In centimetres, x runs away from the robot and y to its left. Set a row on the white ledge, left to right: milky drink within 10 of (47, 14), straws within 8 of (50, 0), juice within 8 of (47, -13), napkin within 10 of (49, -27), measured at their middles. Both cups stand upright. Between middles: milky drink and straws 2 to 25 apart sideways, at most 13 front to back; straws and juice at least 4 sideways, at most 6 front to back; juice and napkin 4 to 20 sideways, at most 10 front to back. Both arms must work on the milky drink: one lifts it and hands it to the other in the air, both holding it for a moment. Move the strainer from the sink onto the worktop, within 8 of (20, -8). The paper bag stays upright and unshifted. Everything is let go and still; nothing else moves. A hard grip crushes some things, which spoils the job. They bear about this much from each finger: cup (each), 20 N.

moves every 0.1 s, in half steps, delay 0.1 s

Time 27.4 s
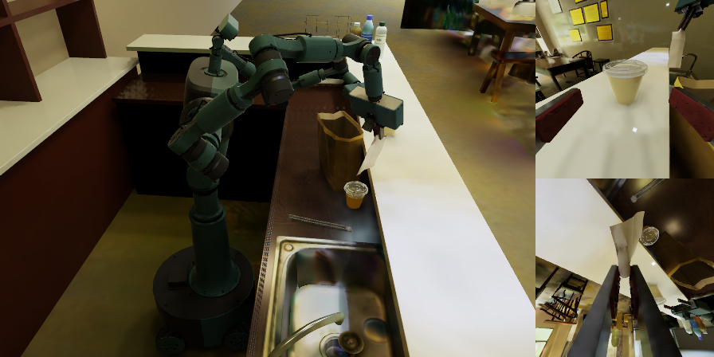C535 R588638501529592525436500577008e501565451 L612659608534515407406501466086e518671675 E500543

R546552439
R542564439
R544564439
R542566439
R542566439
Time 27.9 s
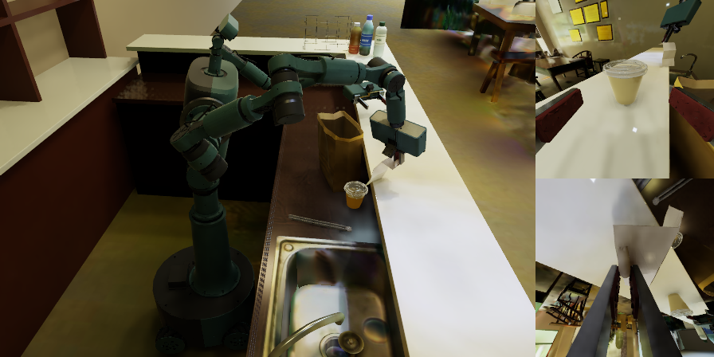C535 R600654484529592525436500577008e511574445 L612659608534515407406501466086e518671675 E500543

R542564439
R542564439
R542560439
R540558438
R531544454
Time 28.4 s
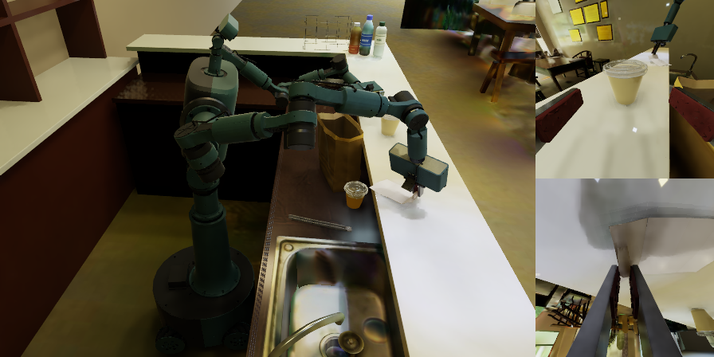C535 R612670467530592525436500577008e520586440 L612659608534515407406501466086e518671675 E500543

R522532465
R516522475
R511516483
R506506492
hold
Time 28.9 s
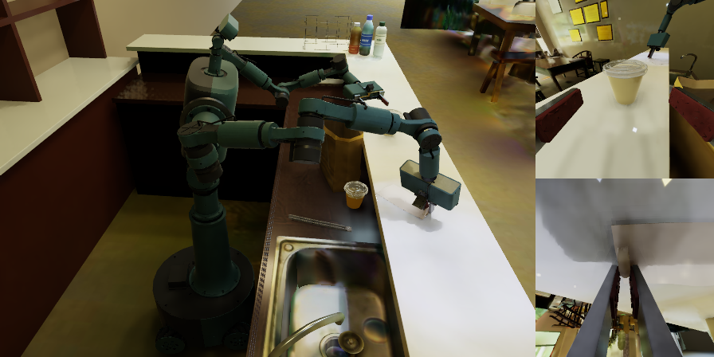C535 R616676461530592525437500577008e524593439 L612659608534515407406501466086e518671675 E500543

hold
hold
hold
R500500500500502500533
R500500500500502500533
R500500500500500500521
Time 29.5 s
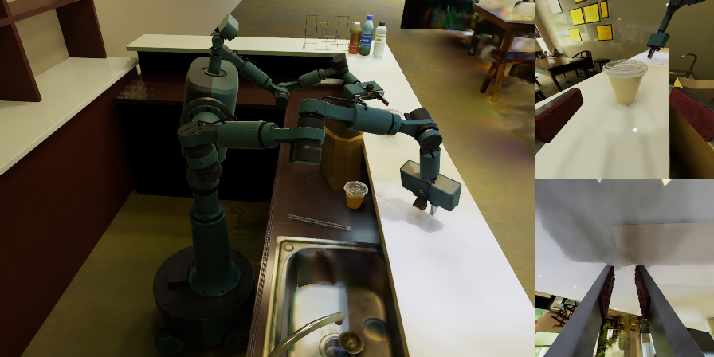C535 R616676461530592524437500578039e524593439 L612659608534515407406501466086e518671675 E500543

hold
hold
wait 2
R498488498
R496476498
R478458507500490502500
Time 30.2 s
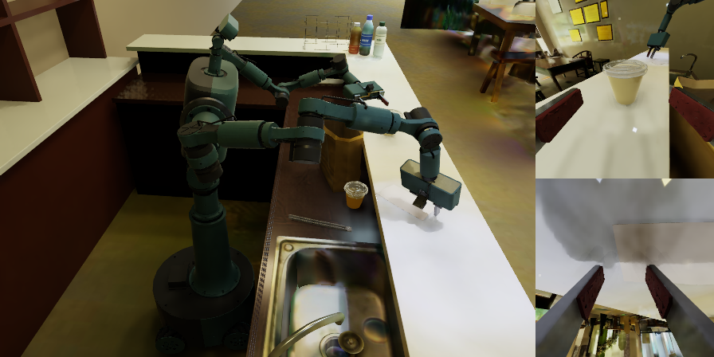C535 R615672461529592525436500577040e522591437 L612659608534515407406501466086e518671675 E500543

R457444515500480502500
R425470539500458504500
R400502562500440506500
R391516571499436508500
R391520571501436508500
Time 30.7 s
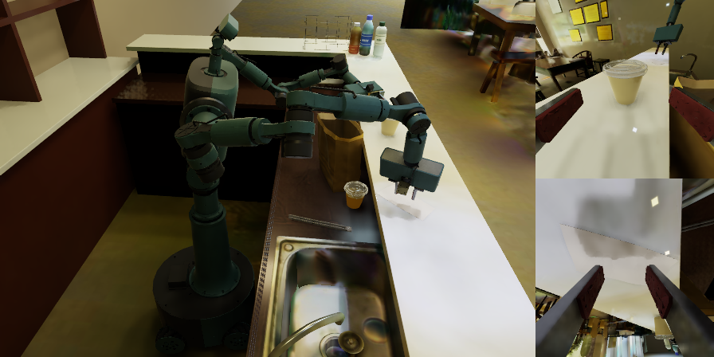C535 R594669473513594533410497543040e517586434 L612659608534515407406501466086e518671675 E500543

R395524572501436508500
R397528572500436506500
R403536574500434504500
R409542574502434504500
R423556577502434502500
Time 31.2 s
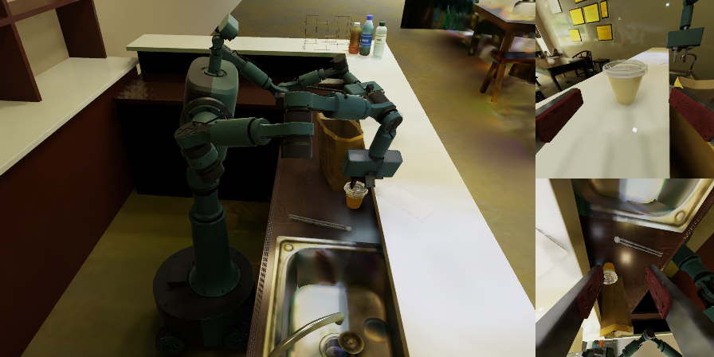C535 R567677493486593533402492481040e518588435 L612659607534515407406501466086e518671675 E500543

R433568580504434498500
R449586579506436496500
R465598574506436494500
R474606559506436494500
R479610543506436494500
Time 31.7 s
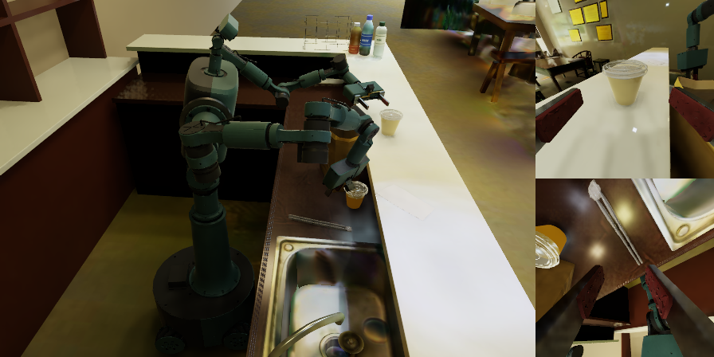C535 R554701513472593524433499426040e530600447 L612659607534515407406501466086e518671675 E500543

R485600521502442498500
R490588503500448500500
R492562498500464500500
R496536498500480500500
R500516498500492500500e503504518
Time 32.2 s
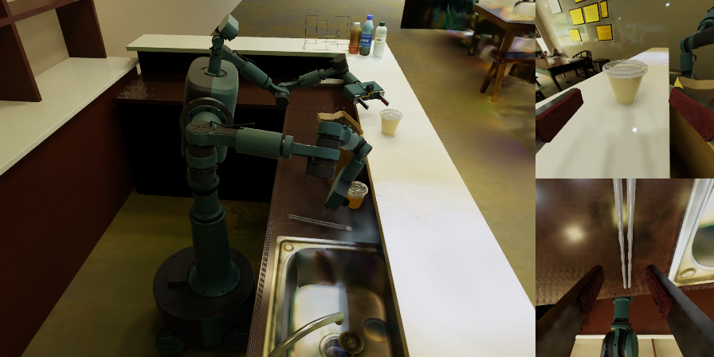C535 R552721515466593513468501405040e538615457 L612659607534515407406501466086e518671675 E500543

R498504500e499494514
hold
hold
hold
R496510502
R492518503
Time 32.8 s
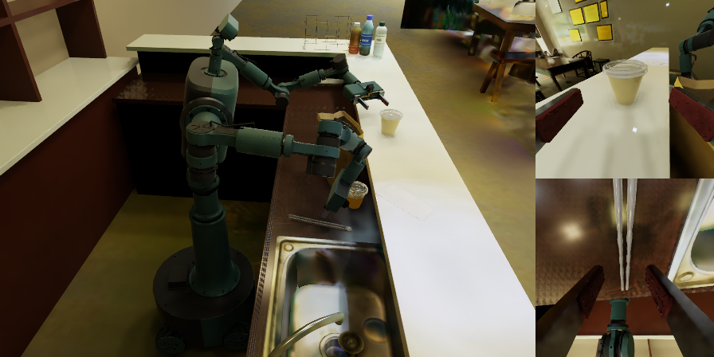C535 R552722515466593512469501405040e538616459 L612659607534515407406501466086e518671675 E500543

R486534505
R480548507
R480544505
R486534505
R492524503
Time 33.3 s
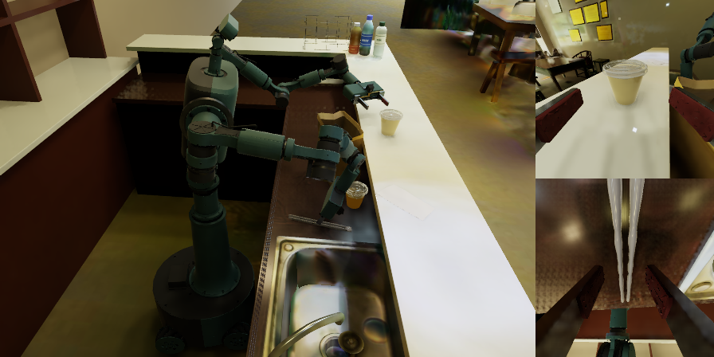C535 R547733516466593512469501405040e539620460 L612659607534515407406501466086e518671675 E500543

R494518502
R496512502
R496508502
R498504500500500500495
R500502500500500502495
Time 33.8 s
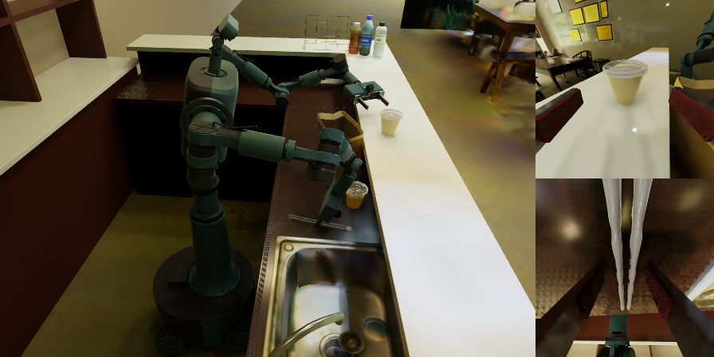C535 R546735517466593512469501405038e539622461 L612659607534515407406501466086e518671675 E500543

R500500500500500500489
R500500500500500500489
R500500500500500500489
R500500500500500500489
R500500500500500500489
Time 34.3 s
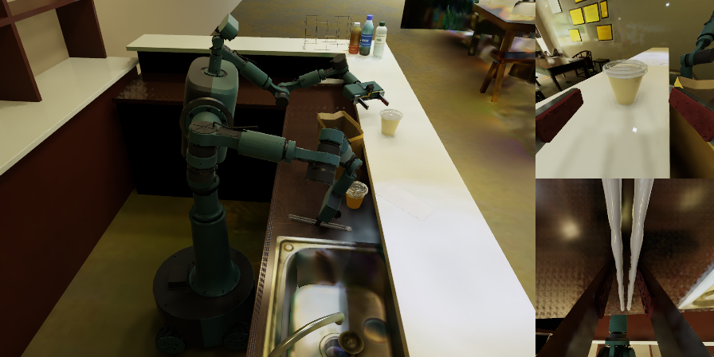C535 R546735517466593512469501405019e540622461 L612659607534515407406501466086e518671675 E500543

R498500500500500500490
R500500500500500500491
R502500500500500500495
R500500500500500500495
R500500500500500500495
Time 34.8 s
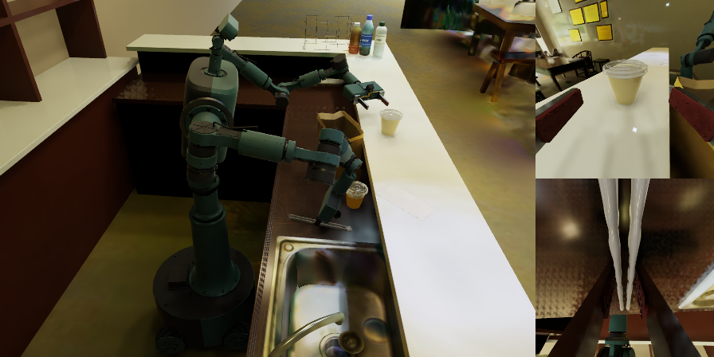C535 R546735517466593512469501405018e539622461 L612659607534515407406501466086e518671675 E500543

R500500500500500500505
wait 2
R500488500500506500500
R500478502500512500500
R504454504500522500500
R508432502500532500500
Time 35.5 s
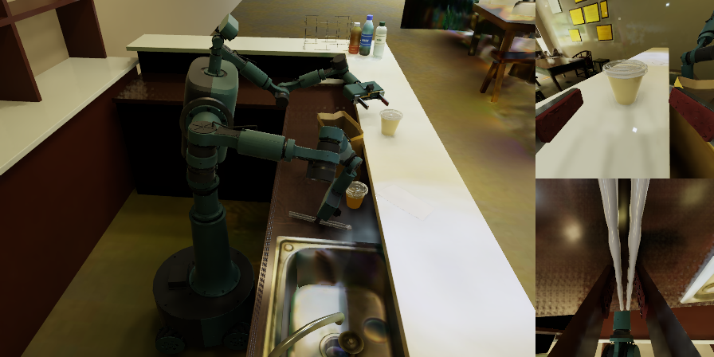C535 R546730517466593515459500409018e538616458 L612659607534515407406501466086e518671675 E500543

R520404505500546500500
R529382510500558500500
R540376509500564498500
R546376509500566498500
R553382511500564498500
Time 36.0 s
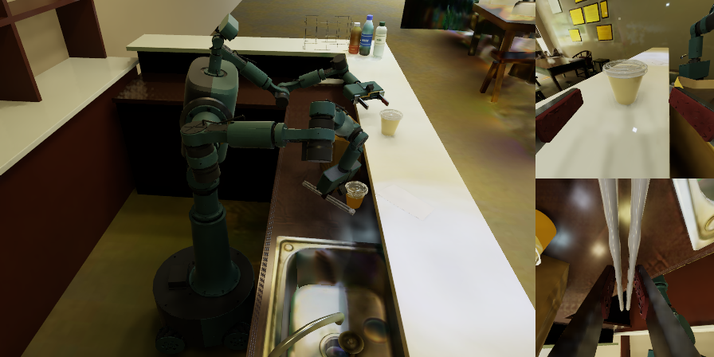C535 R554700520479593530417499445017e530596452 L612659607534515407406501466086e518671675 E500543

R561388516500564498500
R573402521500566498500
R582414527500564498500
R594430534500564500500e493478546
R602442538500566500500e504492562
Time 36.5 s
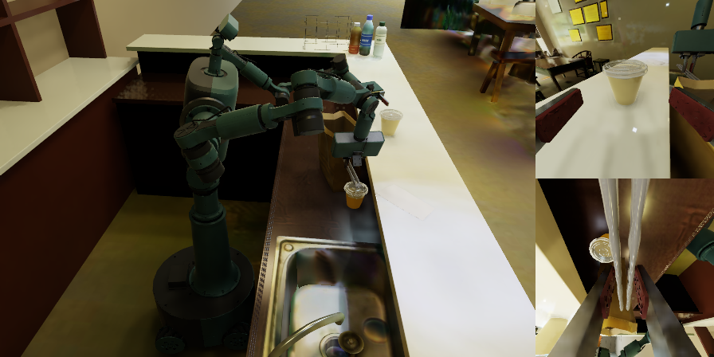C535 R576674526502593537400500507018e522583458 L612659607534515407406501466086e518671675 E500543

R610456543500564498500
R613468545498562498500
R608486543498562500500
R600500540500562500500
R570522528500548500500
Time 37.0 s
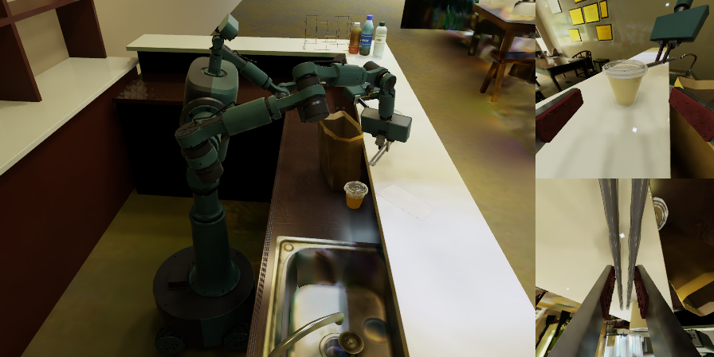C535 R608668537525593527426500568018e526589481 L612659607534515407406501466086e518671675 E500543

R547538519500534500500
R527536510500522500500
R512532503500514500500
R506526500498510500500
R504518500498506500500
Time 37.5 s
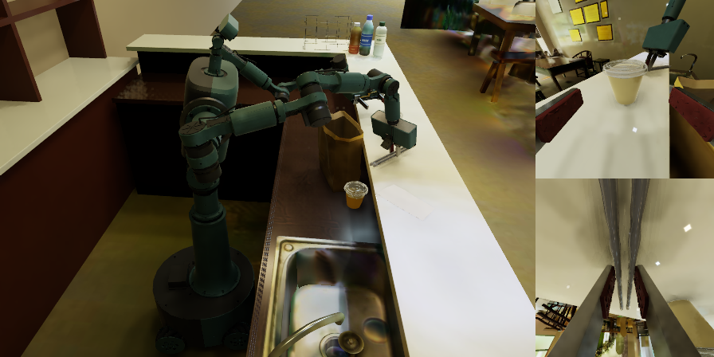C535 R613676539528593522439500579018e528596490 L612659608534515407406501466086e518671675 E500543

R502510500
hold
hold
hold
R500500500500500500527
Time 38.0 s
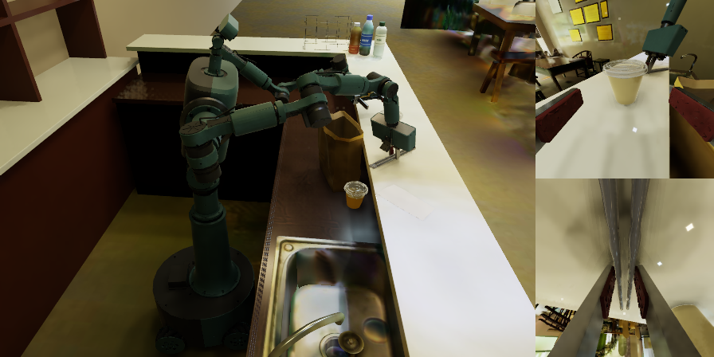C535 R613677539528593522440500580018e529597491 L612659608534515407406501466086e518671675 E500543

R500500500500500500527
R500500500500500500514
hold
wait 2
R498486498
R496474498
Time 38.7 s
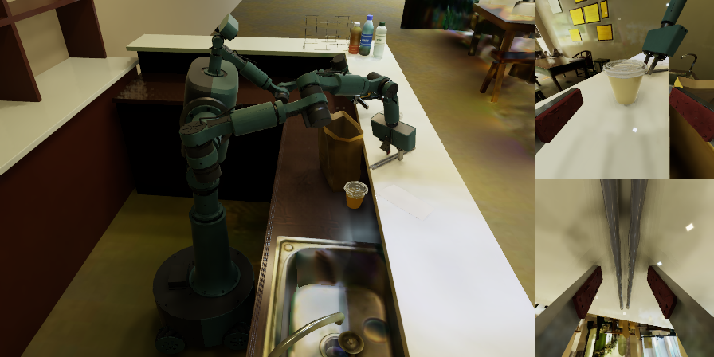C535 R613676539529593522440500580044e527594489 L612659608534515407406501466086e518671675 E500543

R476454496504496496500
R456440495506492494500
R428462497513486491515
R408488502519482487515
R390508501523478486518
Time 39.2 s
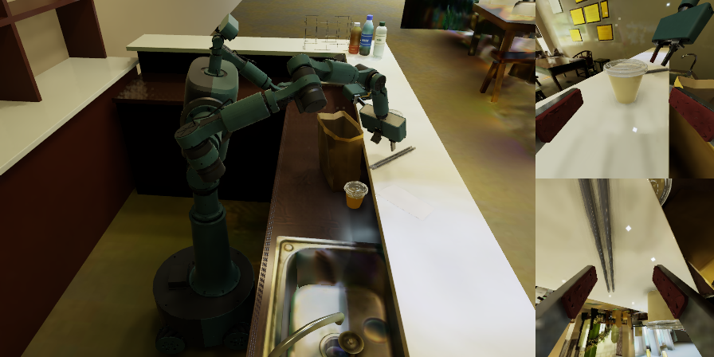C535 R598668540531589534431497572059e520581477 L612659608534515407406501466086e518671675 E500543

R378520502525476484515e457454397
R388544495527480480517e474480408
R404560490530482474513
R437586476530494476500
R470602470530502476500
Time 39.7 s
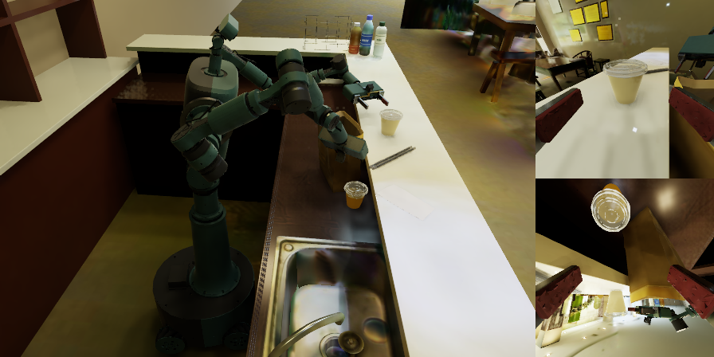C535 R571681538541568561419496559086e517580456 L612659608534515407406501466086e518671675 E500543

R494618468530506476500
R508628468532508476500
R513620479530502476500
R515610489527498478500
R512576497519496483500
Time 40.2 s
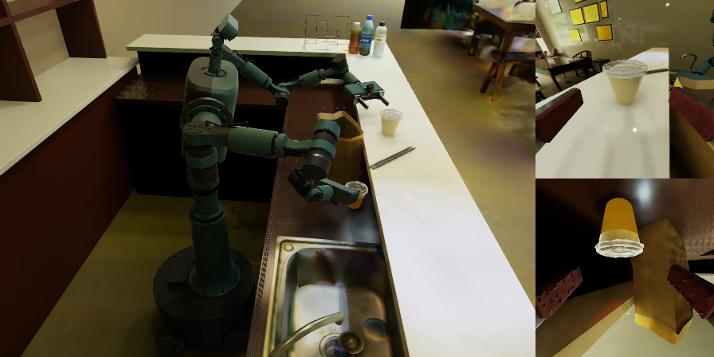C535 R574712531556536575420500560086e534614447 L612659607534515407406501466086e518671675 E500543

R506548502511496491500
R504518502506498494500
R500506500
hold
hold
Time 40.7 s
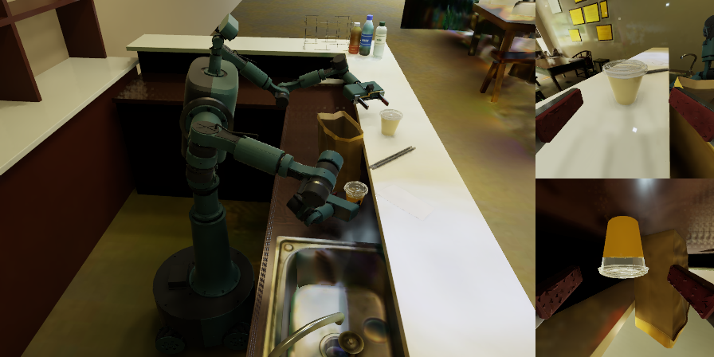C535 R575718531556529577419500559086e537631446 L612659607534515407406501466086e518671675 E500543

hold
R507504508
R517508519
R532514540
R545520555
R539520552
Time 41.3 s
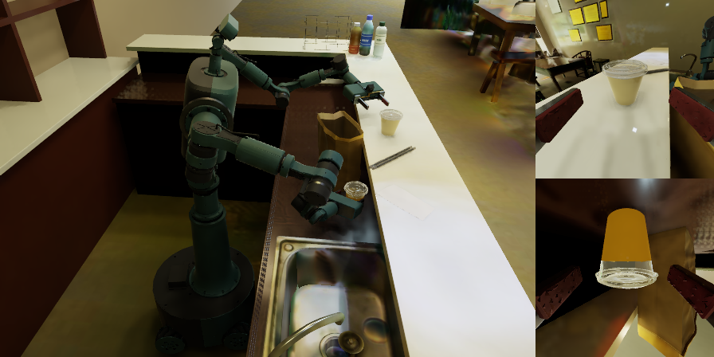C535 R582720539557529577419500559086e538633451 L612659607534515407406501466086e518671675 E500543

R529518546
R520512531
R513508521
R507504510500500500495
R502500504500500500495
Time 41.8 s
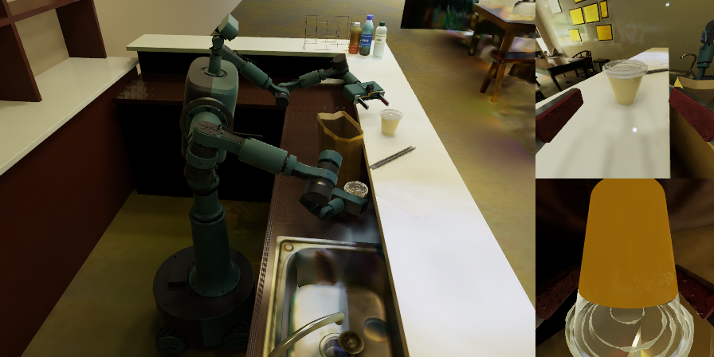C535 R587723547556529577419500559083e540637458 L612659607534515407406501466086e518671675 E500543

R500500500500500502492
R500500500500500502492
R500500500500500500492
R500500500500500500492
R500502500500500500495
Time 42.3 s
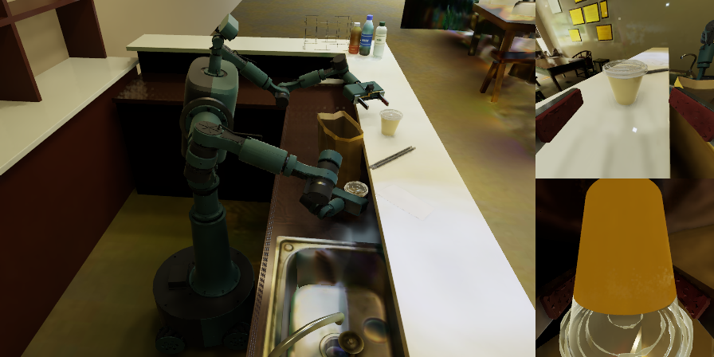C535 R587723547556529577419499559076e540637459 L612659607534515407406501466086e518671675 E500543

R500500500500500500495
R500498500500500500506
hold
hold
hold
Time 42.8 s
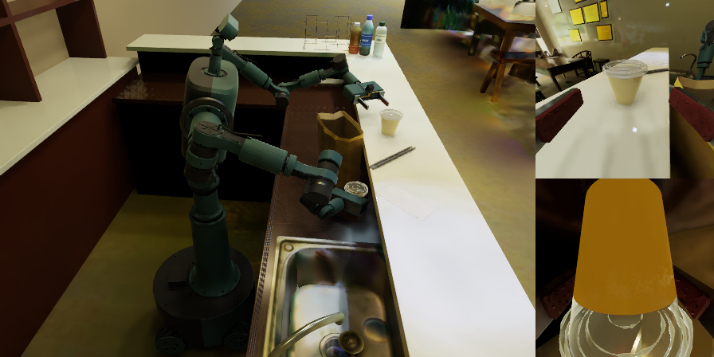C535 R587723547556529577419499559076e540636458 L612659607534515407406501466086e518671675 E500543

R490494499
R482486501
R468468502
R454452501500502500500
R452422491500506500500
R451394485
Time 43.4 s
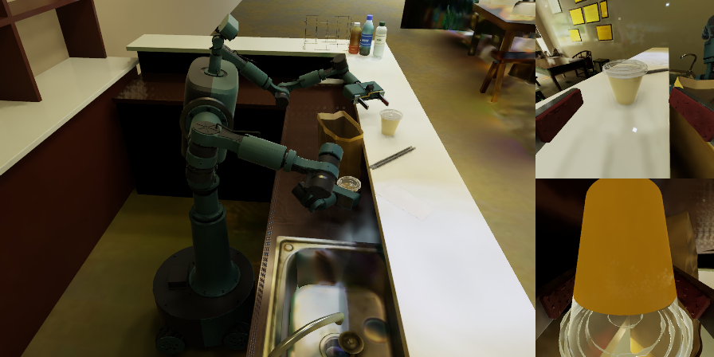C535 R575710546557530576420500560076e537623455 L612659607534515407406501466086e518671675 E500543

R472378474500506498500
R490372465500508498500
R504372462500508500500
R513372459500506500500
R525374453500508498500e428404435
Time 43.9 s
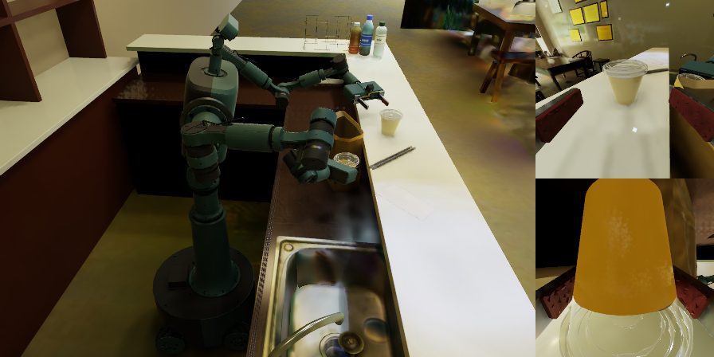C535 R574677536562531572424500565076e526597444 L612659608534515407406501466086e518671675 E500543

R535378450500512498500e422416441
R554396443502518498500
R574410439502522498500
R592454438500522498500
R604492440500524498500
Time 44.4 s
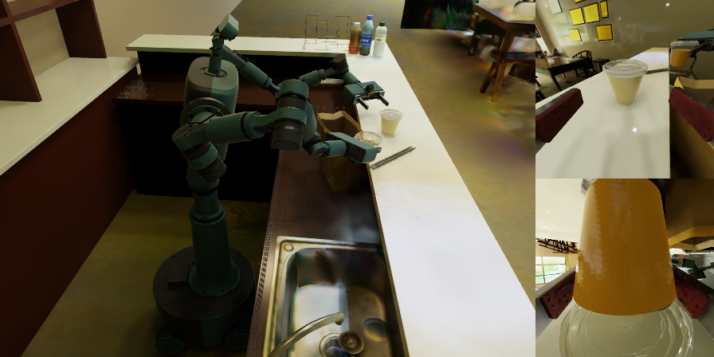C535 R594656520575529560438500578076e514583435 L612659607534515407406501466086e518671675 E500543

R579522455500518500500
R552536471500510500500
R533534480
R517528489
R510520495
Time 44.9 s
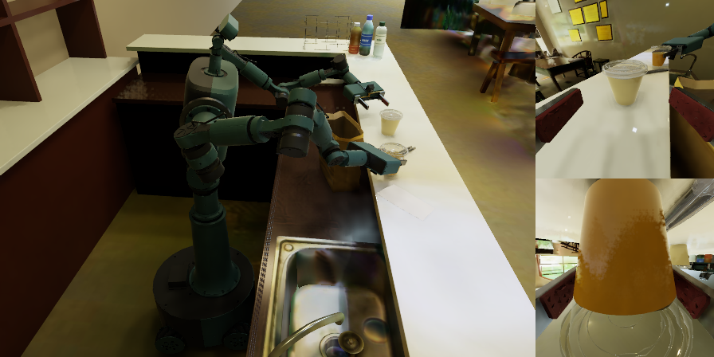C535 R604664514578530554443500582076e518587436 L612659607534515407406501466086e518671675 E500543

R508514494
R504506496
Re502496508
Re499494510
hold
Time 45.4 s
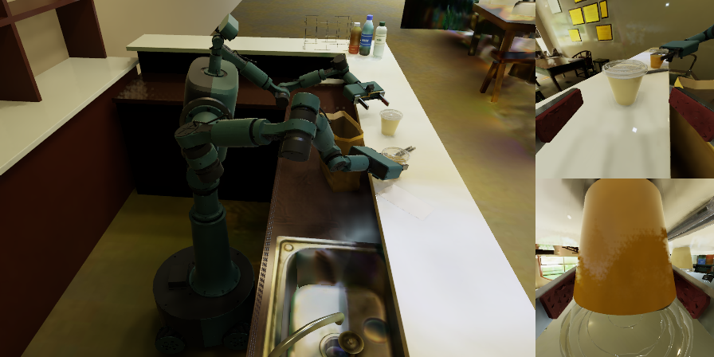C535 R605666512579530554443499582076e519589436 L612659607534515407406501466086e518671675 E500543

hold
hold
hold
R500500502500502500514
R500500500500502500511
hold
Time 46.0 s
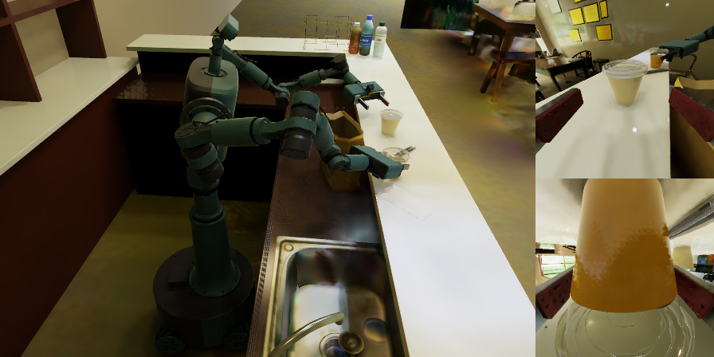C535 R605665513579529554444500583086e519588437 L612659607534515407406501466086e518671675 E500543

hold
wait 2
R490498493
R479498487
R458494471
R440492458
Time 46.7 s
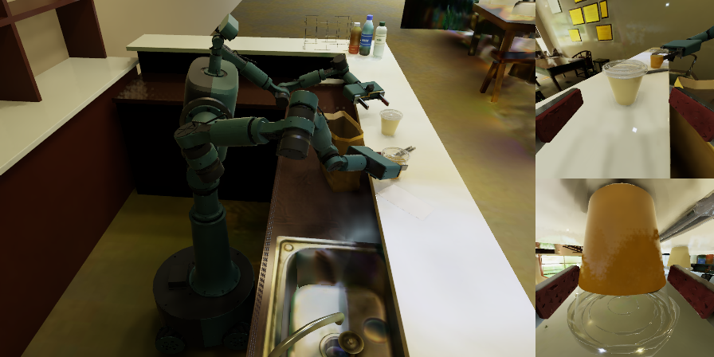C535 R600665510579530554444500583086e515587432 L612659607534515407406501466086e518671675 E500543

R420506441499500510495
R404520428499502518495
R409542428498504530492
R415564428497504542492
R429576425495506540492
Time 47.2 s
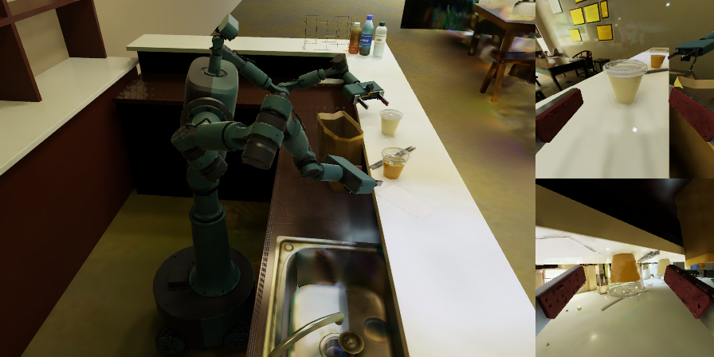C535 R577673492571548552446489583076e501584418 L612659608534515407406501466086e518671675 E500543

R441582422492506538492
R457588417490506533492
R473590414486506529492
R482596411484506525492
R490594409483506521492
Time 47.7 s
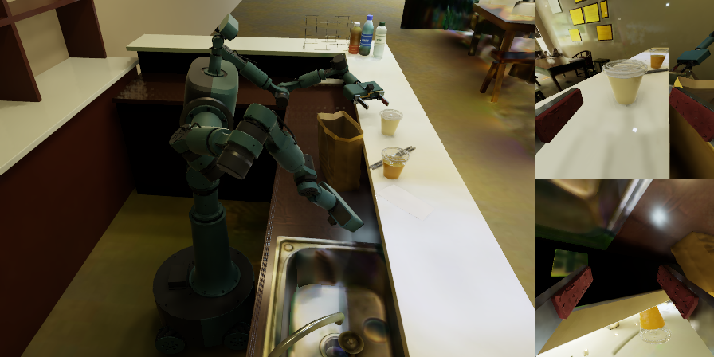C535 R566698470555572542455484588062e496587412 L612659607534515407406501466086e518671675 E500543

R496596410483506521492
R500596410481506519492
R498598412481506517492
R497600416483504517492
R495606418483504519492
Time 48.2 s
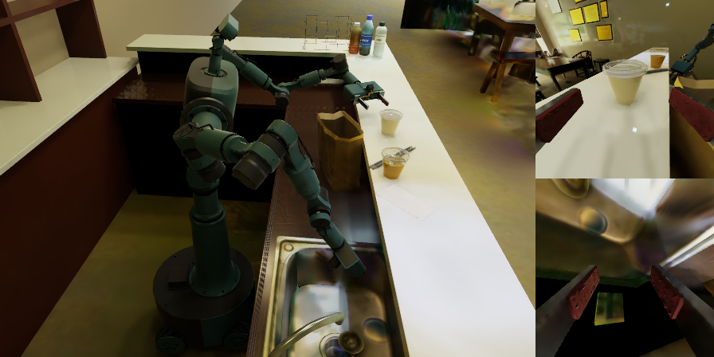C535 R566725445543587525462492592048e506597413 L612659607534515407406501466086e518671675 E500543

R495606424483504519492
R490610431485504519492
R488614435485506519492
R485606449487506519495
R484596463491504517500
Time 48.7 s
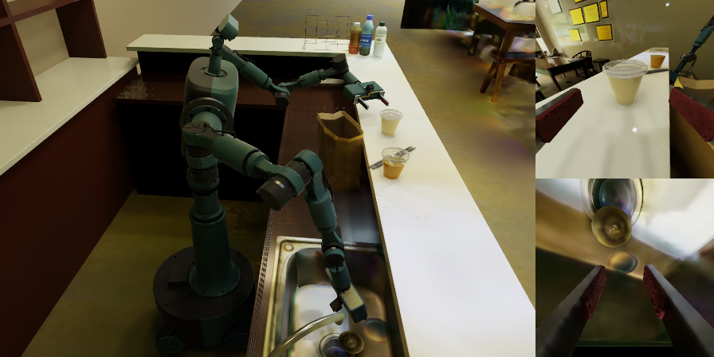C535 R564754426528596510468500595035e518615416 L612659607534515407406501466086e518671675 E500543

R487568477495502512500
R491542487498502506500
R496518494
R498504498
hold
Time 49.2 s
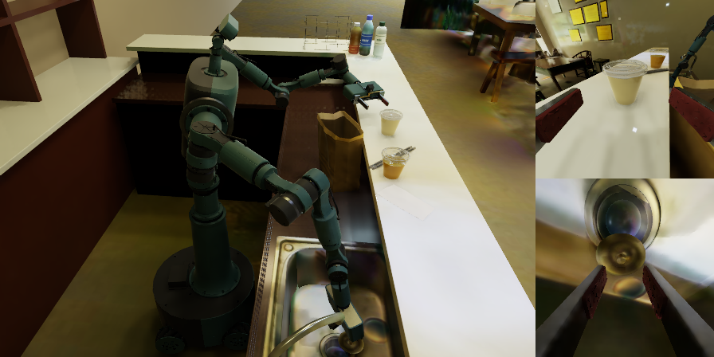C535 R562764423522597507469500595035e523627418 L612659607534515407406501466086e518671675 E500543

hold
R506512498
R510524497
R510540495
R514552497
R508544499
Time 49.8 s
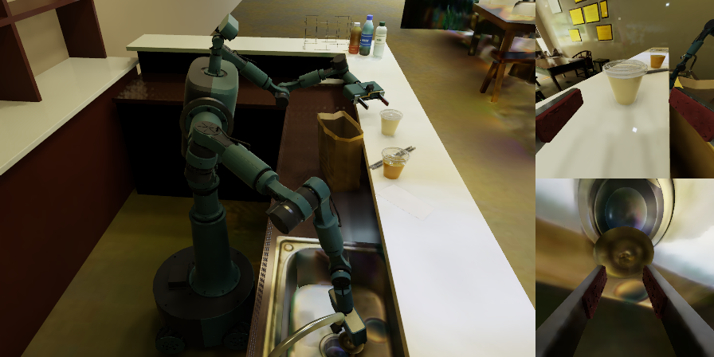C535 R565772422523597507470501595035e523632418 L612659607534515407406501466086e518671675 E500543

R506532502
R504522502
R502518502
R502508500500500500495
R500502500500500500495
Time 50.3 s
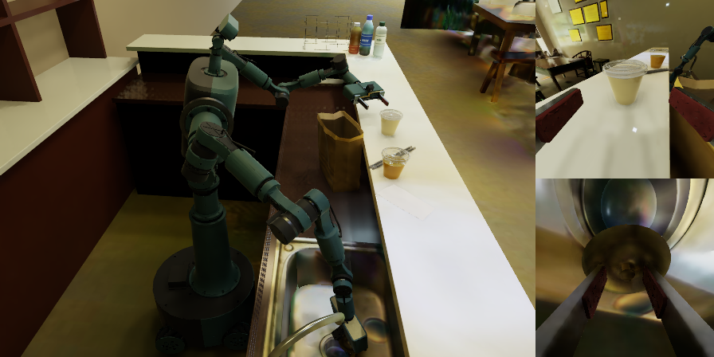C535 R567777422523597507470500595032e524639418 L612659607534515407406501466086e518671675 E500543

R500500500500500500489
R500500500500500500489
R500500500500500500489
R500500500500500500489
R500500500500500500491
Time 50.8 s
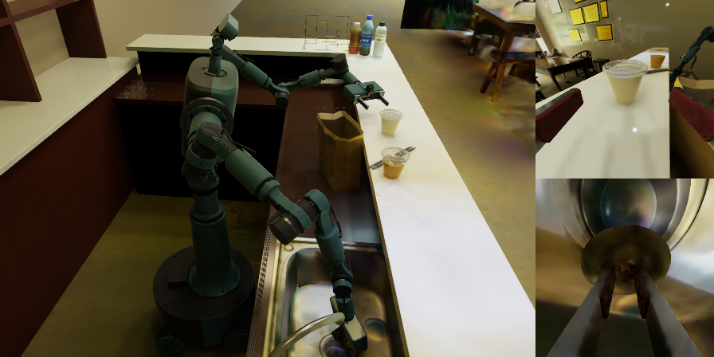C535 R567777422523597507470500595014e524639418 L612659607534515407406501466086e518671675 E500543

R500500500500500500493
R500500500500500500495
R500500500500500500495
R500500500500500500505
hold
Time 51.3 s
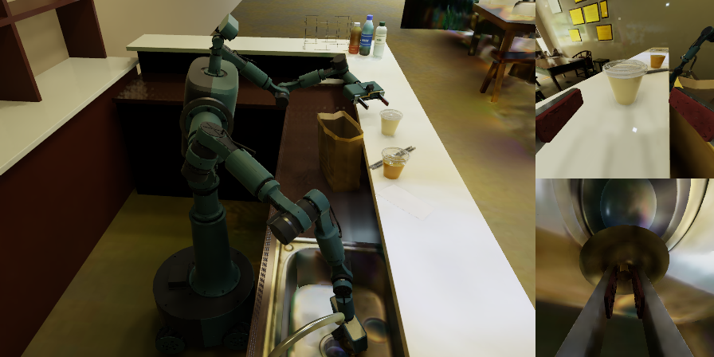C535 R567777422523597507470500595014e524639418 L612659607534515407406501466086e518671675 E500543

hold
hold
R498490504
R498480506500498500500
R495458514500494500500
R491440519500492500500
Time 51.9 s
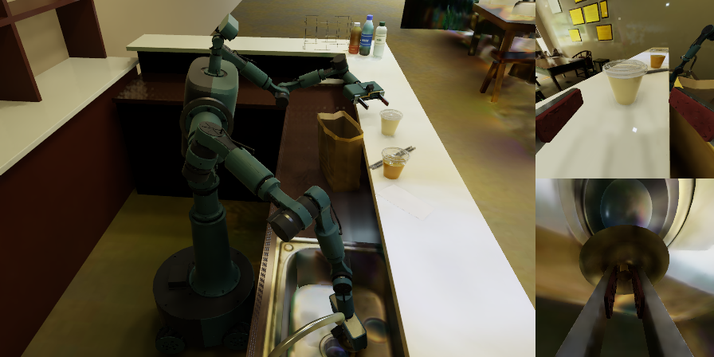C535 R565773424521597507467500594014e524633419 L612659607534515407406501466086e518671675 E500543

R488414531500490500500
R486392539500486500500
R489390555500480498500
R488394571500474498500
R489406587500466500500
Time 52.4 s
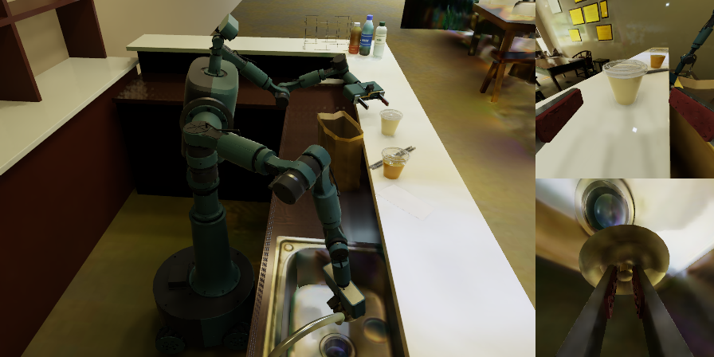C535 R560747437520597511452500588014e523609426 L612659607534515407406501466086e518671675 E500543

R490420598500462498500
R487438609500458498500
R489450616500454500500
R485460619500454500500
R481466621500454500500
